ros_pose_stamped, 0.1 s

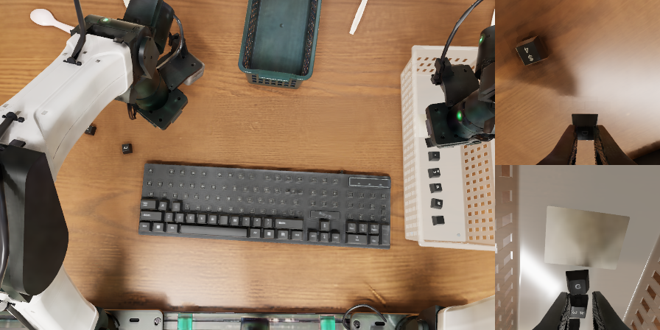R 332 -316 45, 4 -2 -100, 14 -99 2, 16. L 369 168 49, 2 0 -100, -62 -79 -1, 13. Camera 133 3 719, 21 2 -98, 1 -100 -2
right_pose: {position: {x: 0.3323, y: -0.3165, z: 0.0454}, orientation: {x: 0.997, y: 0.070, z: 0.019, w: 0.010}}
right_gripper: {position: 0.0162}
left_pose: {position: {x: 0.3686, y: 0.1677, z: 0.0490}, orientation: {x: -0.945, y: 0.327, z: -0.009, w: 0.004}}
left_gripper: {position: 0.0131}

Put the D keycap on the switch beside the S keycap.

right_pose: {position: {x: 0.3322, y: -0.3167, z: 0.0454}, orientation: {x: 0.997, y: 0.071, z: 0.019, w: 0.010}}
right_gripper: {position: 0.0170}
left_pose: {position: {x: 0.3284, y: 0.1517, z: 0.0717}, orientation: {x: -0.995, y: 0.094, z: -0.025, w: -0.004}}
left_gripper: {position: 0.0077}
